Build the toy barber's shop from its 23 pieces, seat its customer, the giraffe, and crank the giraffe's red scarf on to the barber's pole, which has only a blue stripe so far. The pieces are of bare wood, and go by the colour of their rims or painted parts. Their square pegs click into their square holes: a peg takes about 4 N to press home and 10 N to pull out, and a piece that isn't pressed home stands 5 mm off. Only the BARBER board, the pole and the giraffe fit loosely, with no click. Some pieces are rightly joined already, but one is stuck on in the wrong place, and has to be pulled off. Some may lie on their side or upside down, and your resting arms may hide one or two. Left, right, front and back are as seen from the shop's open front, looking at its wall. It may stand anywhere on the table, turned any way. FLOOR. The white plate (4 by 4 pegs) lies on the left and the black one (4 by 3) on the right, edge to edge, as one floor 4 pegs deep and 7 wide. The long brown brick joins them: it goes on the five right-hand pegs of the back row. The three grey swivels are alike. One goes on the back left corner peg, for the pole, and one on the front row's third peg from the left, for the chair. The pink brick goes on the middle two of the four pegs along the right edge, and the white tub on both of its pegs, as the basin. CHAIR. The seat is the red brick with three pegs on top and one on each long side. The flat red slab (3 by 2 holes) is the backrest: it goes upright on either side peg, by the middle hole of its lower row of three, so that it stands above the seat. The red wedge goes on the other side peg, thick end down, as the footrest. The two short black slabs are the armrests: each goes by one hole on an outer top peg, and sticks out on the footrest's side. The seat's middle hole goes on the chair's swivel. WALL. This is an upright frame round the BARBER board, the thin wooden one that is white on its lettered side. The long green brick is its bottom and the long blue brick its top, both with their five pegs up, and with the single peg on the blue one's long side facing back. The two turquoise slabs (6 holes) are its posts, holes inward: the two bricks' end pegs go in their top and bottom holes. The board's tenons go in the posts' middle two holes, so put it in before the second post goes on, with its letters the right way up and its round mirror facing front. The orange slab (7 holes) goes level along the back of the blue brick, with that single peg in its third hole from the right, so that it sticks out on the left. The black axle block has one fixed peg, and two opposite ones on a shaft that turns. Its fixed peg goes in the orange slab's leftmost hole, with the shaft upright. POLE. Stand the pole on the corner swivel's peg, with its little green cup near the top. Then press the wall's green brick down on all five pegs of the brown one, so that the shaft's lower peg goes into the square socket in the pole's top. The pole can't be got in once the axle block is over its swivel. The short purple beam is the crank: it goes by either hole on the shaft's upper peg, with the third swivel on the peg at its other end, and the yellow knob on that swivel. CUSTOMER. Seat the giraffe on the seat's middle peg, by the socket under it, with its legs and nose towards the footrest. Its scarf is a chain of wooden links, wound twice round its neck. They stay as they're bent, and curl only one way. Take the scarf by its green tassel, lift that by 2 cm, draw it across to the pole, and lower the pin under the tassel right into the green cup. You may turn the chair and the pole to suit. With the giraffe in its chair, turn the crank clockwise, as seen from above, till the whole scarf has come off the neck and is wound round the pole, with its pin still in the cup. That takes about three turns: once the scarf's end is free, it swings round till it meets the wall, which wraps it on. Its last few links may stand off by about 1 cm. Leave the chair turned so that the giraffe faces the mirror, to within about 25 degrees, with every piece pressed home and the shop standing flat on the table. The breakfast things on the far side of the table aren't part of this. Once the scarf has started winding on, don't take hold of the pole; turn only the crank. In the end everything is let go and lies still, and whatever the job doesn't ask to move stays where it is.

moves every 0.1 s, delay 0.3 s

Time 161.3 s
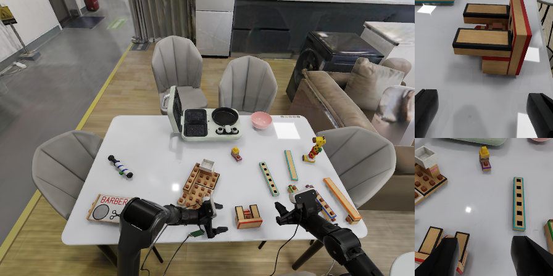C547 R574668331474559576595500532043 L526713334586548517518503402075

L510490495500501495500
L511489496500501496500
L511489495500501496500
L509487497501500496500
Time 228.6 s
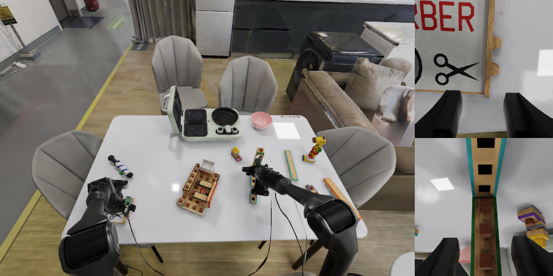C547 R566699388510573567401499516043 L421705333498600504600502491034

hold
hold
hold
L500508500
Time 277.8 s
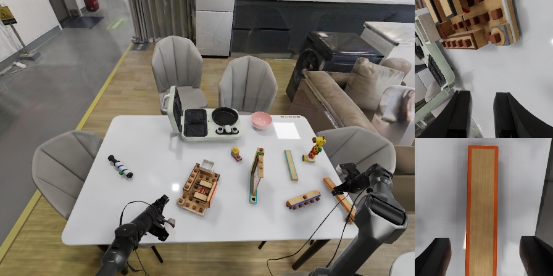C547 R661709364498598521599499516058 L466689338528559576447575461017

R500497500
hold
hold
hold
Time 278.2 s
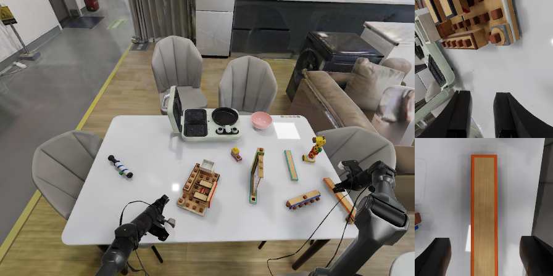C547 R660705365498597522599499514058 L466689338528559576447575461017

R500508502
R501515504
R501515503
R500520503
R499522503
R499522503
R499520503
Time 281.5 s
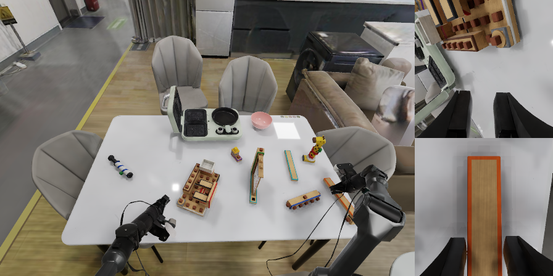C547 R660714368498597523599499513031 L468689338529560575448576461017

R492473501499507498490 L540499499493500488500
R489475501498511498490 L542498498492500488500
R488479500498512499490 L540498498493501489500
R485482499498514499490 L542497498493501488500
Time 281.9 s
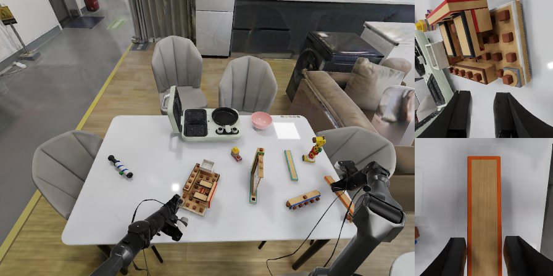C547 R658709368497597522600501510031 L482690337538561569457578455017

R483484498497516498490 L544497498493501488500
R484487498497515498490 L540496498494502489500
R485488497498516497490 L542494498495503488500
R485488496498517497490 L546493497495503487500
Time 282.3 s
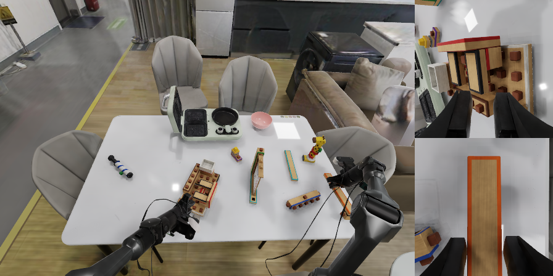C547 R653704369500598520600501496031 L494691336545562564467578447017

R486488496498516497490 L548491496496504487500
R487487497500516496490 L550489496496504485500
R488488496500516496490 L553487496496504484500
R488488496500516495490 L555485496496505483500
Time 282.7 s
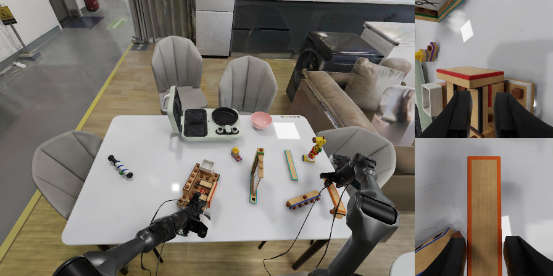C547 R647702368504599516598499478031 L505693336551564558475576439017

R489488497501516495490 L556483496496505482500
R489489497501517494490 L556482496496504481500
R490490497502517494490 L556481495496504480500
R491492497502516494490 L556479495496504480500
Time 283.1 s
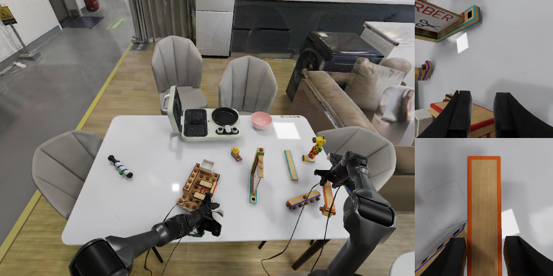C547 R640700367509599514592497462031 L519695335558563552483572433017

R491494496502516494490 L556477495496504479500
R491495495502516494490 L556475494496504479500
R491497494502516494490 L557474493496504479500
R491499494503516493490 L557472493496504478500
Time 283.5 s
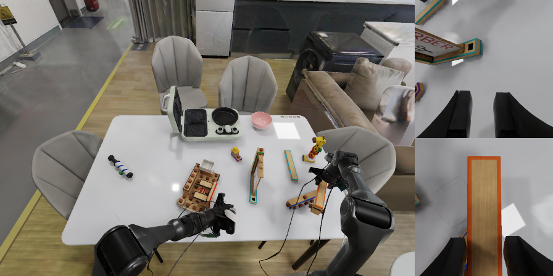C547 R634698366514598512583495445031 L534697335566559546491567426017

R492500494503515493490 L556470493496504478500
R491500493504516493490 L556468493497504477500
R491500492504516493490 L556466493497504477500
R493500493504515493490 L552464493497504478500
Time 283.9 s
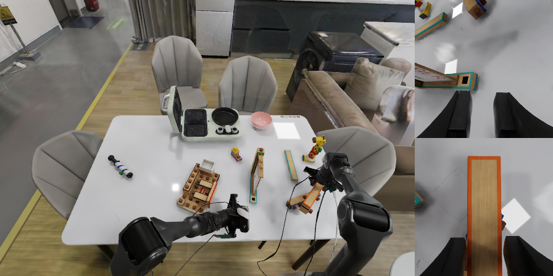C547 R629699364519598511572494431031 L549699334573554541500561420017

R492501493505515492490 L548462492498504478500
R493501493506515492490 L543460492499504479500
R494500493505513492490 L538459492500504480500
R496502494505511493490 L527457493502504483500
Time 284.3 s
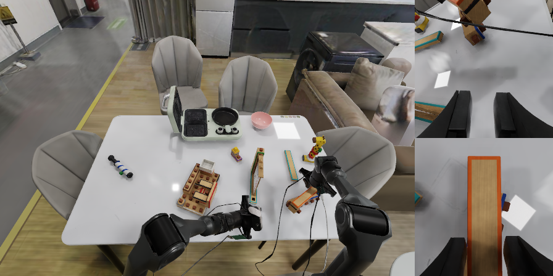C547 R623700361524597510557494418031 L563701334579548537507553416017

R499503495505509493490 L518455495504503485500
R501503496504508493490 L514455495505503487500
R502502497503506494490 L513454495505503487500
R504503498502503494490 L513454495506504487500
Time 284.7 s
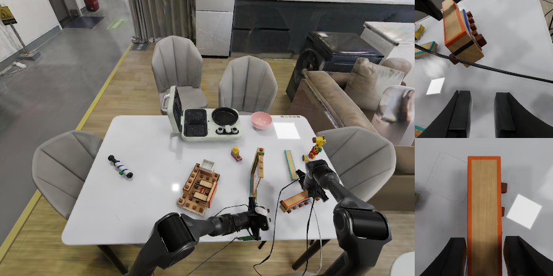C547 R618702358529595511543498410031 L570703334583544534511548413017

R505504499501502494490 L512455495505504487500
R506505499501501494490 L510460496505503489500
R506505499500500494490 L507468496504502491500
R508503499500499495490 L504482497503502495500
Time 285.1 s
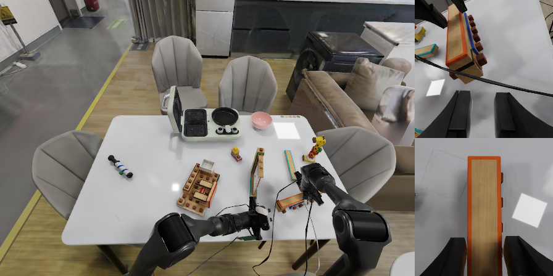C547 R616704357531594513536501407031 L571701334584542534512548413017

R508501500499499495490 L501493499
R509500500499498495490
R509499500498498495490
R509499500498498495490
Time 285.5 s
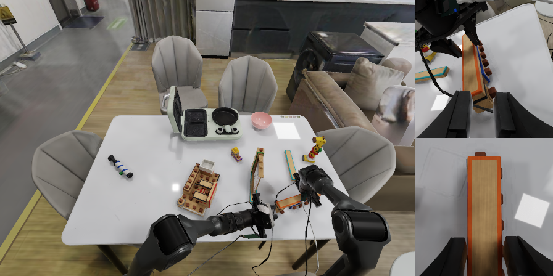C547 R615705357532594514533502406031 L574692333588533534514550414017

R509499500498498494490
R508499500498498495490
R505500500499499497490
R503501500
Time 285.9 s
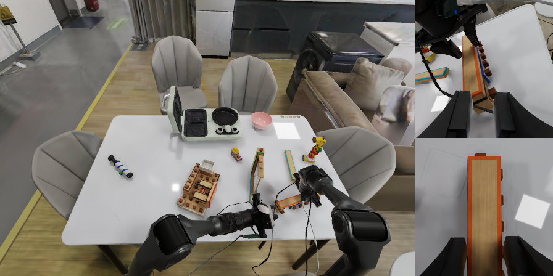C547 R616705357534593514534502406031 L574692332588533534514550415017

hold
hold
hold
hold
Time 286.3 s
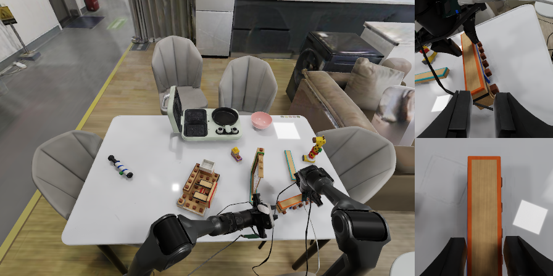C547 R617705357536592514536501407031 L574692332588533534514550415017

hold
hold
R500501502
R500503505499501500490
R500503505
R500501503
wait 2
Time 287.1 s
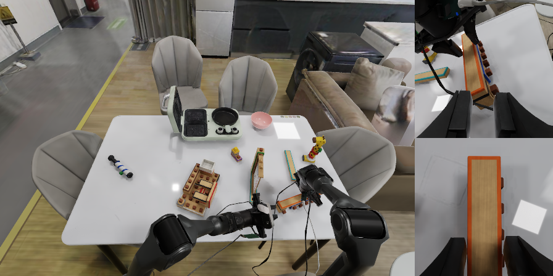C547 R617706358536592513535500406031 L574692333588533534514550415017

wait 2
R499501499
R498502500
R498503500
R499503499
R499504499
R499505498
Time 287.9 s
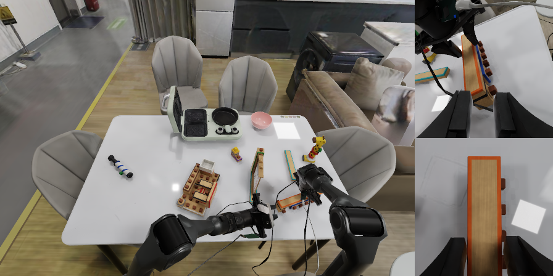C547 R617706359536592513534499406031 L574692333588533534514550415017

R498507498
R498509498
R498509498
R498508497
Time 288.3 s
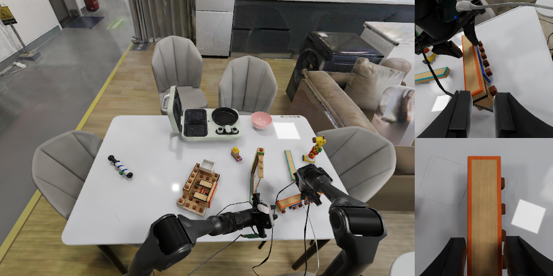C547 R617706358536592512534499406031 L574692333588533534514550415017

R498508497
R497509496
R497508496
R497508496
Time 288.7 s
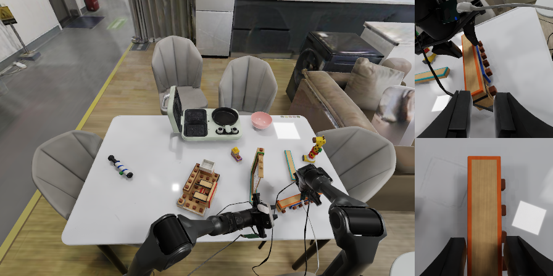C547 R617706359537592513534500406031 L574692333588533534514550415017

R498508497
R498508497
R498502498
R499496499
R499497499
R498497499
R499497500
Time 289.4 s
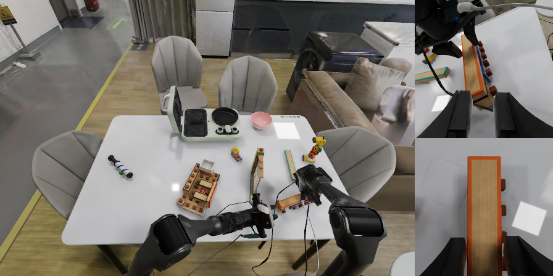C547 R617706359537592513535500406031 L574692333588533534514550415017

R500497500
R500497500
R500497501
R500497501
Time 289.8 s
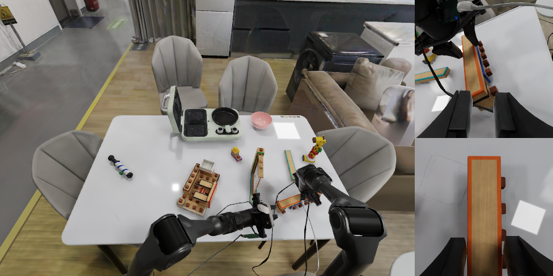C547 R617707358536592513535499406031 L574692333588533534514550415017

R500497501
R501499500
hold
hold
R501500500
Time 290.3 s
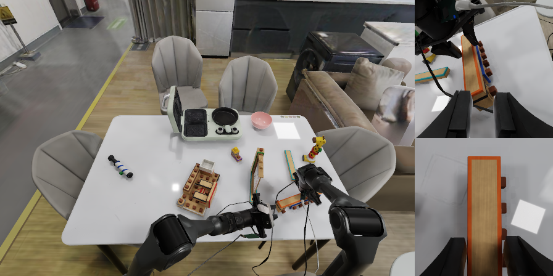C547 R617706359536592513535499406031 L574692333588533534514550415017

R500502500
R500503500
R500503500
R500505499
R499506499
R499508498
R499510498
R499509498
R500507498
R500506499
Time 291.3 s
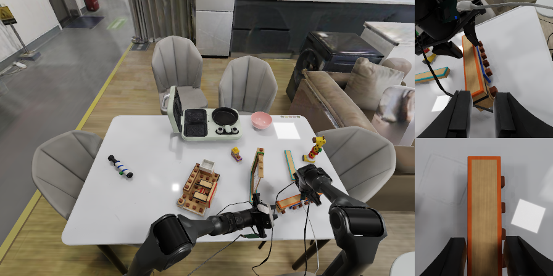C547 R617707358536592513534500406031 L574692333588533534514550415017

R500506499
R500505499
R500505498
R500504498
R500503499
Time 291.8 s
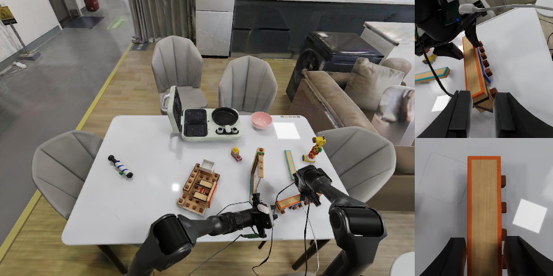C547 R617707358536592513534500406031 L574692333588533534514550415017

R499503499
R500502499
R500502499
R500502499
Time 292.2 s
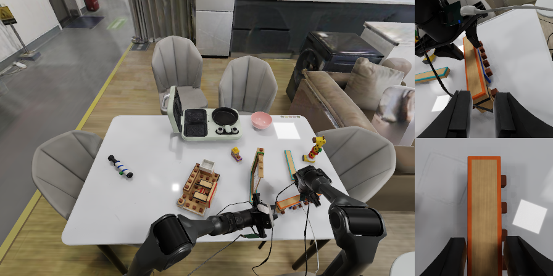C547 R617708358536592513534500406031 L574692333588533534514550415017

R500502499
R500502499
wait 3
R500505499498500500490
R501508498
R499511496497500500490
R498512493496501501490
R498512492496501501490
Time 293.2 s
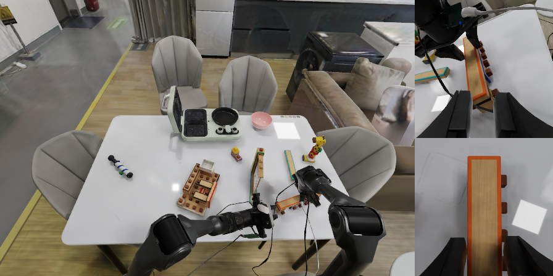C547 R617709358536592513535499406031 L574692333588533534514550415017

R498513492495501502490
R498513492496501502490
R498512492496501501490
R499505497498501501490
R501498502500500500490
R501499502
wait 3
R500499501500500500514
R500499500500500500514
R500499500500500500509
R500495501
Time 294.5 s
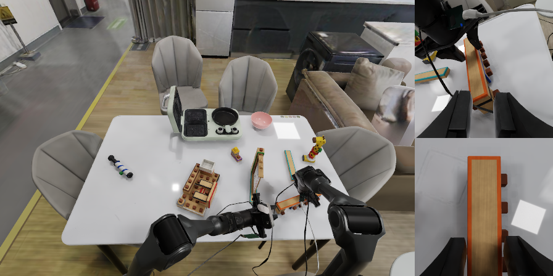C547 R617709358536592513535499406032 L574692333588533534514550415017

R497487501 L491493509499496500500
R494479500 L481487518498493501500
R494475499502501498500 L473483524497490501500
R495472500503501497500 L468483528496487501500
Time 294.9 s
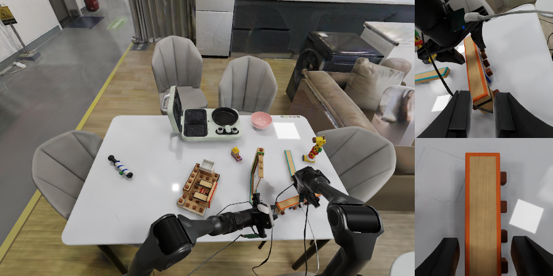C547 R617711358536592511535498406043 L574692333588533534514550415017

R496473501504501496500 L467485527495487502500
R501477502505501492508 L465488525494486502500
R506481503506502489508 L464488523494487502500
R510484504506502487500 L463489522494487501500
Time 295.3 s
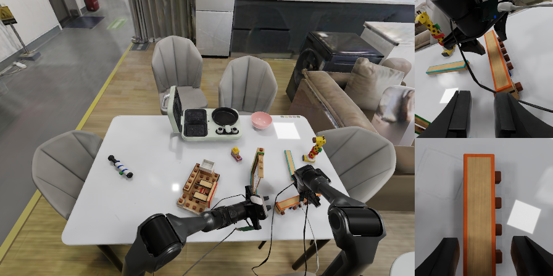C547 R615706357538592511535496406043 L565685340585533542522550416017

R508487502505501490500 L473495516494490501500
R509490502505500491509 L472497514494490501500
R511492504505500490509 L468496515493488501500
R512493506506500489500 L463494516493487501500
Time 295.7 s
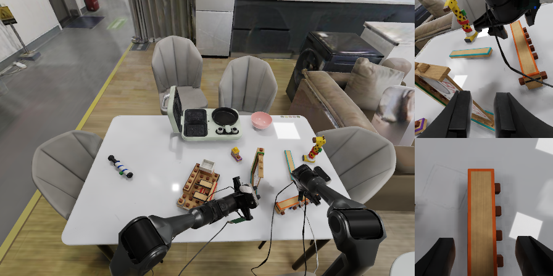C547 R617703358548587515534498406051 L553677347578534553534548419017

R509493506506499491500 L472498513494490501500
R507497506504499493500 L470499511494490501500
R507500505503499494500 L466500510493489501500
R508501505503499495500 L461499511492487501500
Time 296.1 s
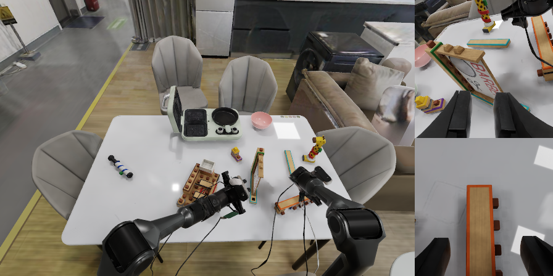C547 R620702359554582518533499406059 L544673351572535560543545422017

R506499504502499496500 L471502509493490501500
R505496503502500497500 L470503507492490501500
R504495501501500497500 L465504506492489500500
R504494500 L459503506491487500500
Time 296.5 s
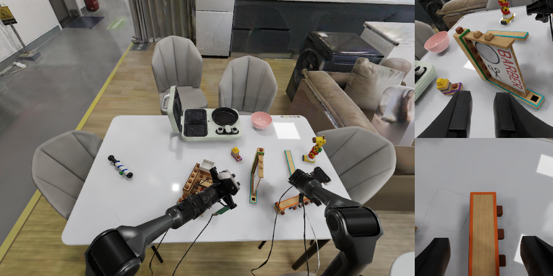C547 R622704360557579522535500406059 L533668354565537566552542426017

R504494499 L470506505493490501500
R504495499 L470507503492490501500
R503495499 L465508501492489501500
R502496499 L459507500491488501500
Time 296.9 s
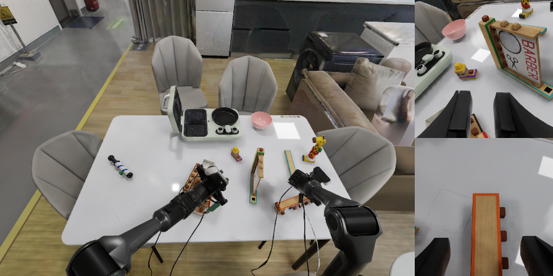C547 R622704361558578523536501407059 L521664355558538572562537431017

R502496498 L469509501492491501500
R501497499 L470511499491490501500
R500498499 L466513496490489500500
R500498500 L460513494490487500500
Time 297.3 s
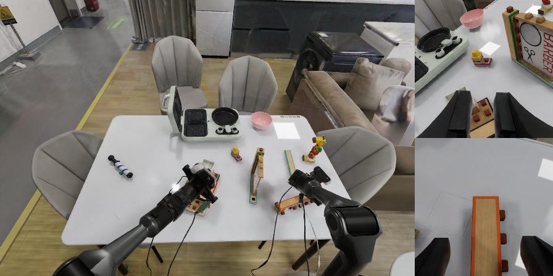C547 R622704361559578523536500407059 L509661354550540577571533437017

R500498501 L471514497491490500500
L471515495490490500500
L467516492490490501500
L462518489489488500500
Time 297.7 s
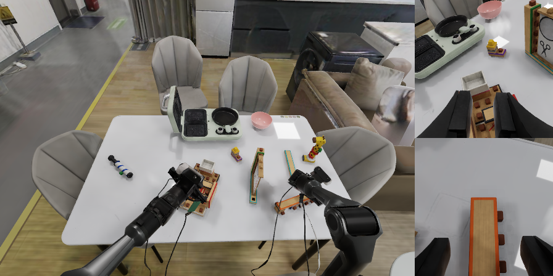C547 R623704360559577522535500406059 L498658352542542581579527445017

L472519493490491501500
L473520491490491500500
L470521487489489499500
L465523483487487498500
